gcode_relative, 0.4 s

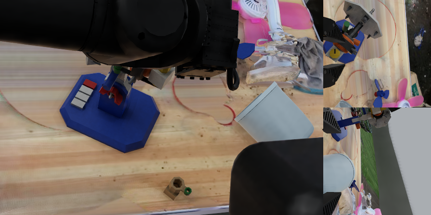R 345 -308 130, 83 55 -4, 53 -82 -20, 107. L 425 -5 286, 46 -5 -89, -11 -99 -1, 43. Camera 4 201 850, 48 -26 -84, -16 -96 21

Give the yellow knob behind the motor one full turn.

T1 G91 G1 X-3.2 Y-20.7 Z-66.1 A-7.9 B-2.6 C5.4 S107.8
T2 G91 G1 X0.4 Y0.4 Z0.1 A0.0 B0.0 C0.0 S44.2
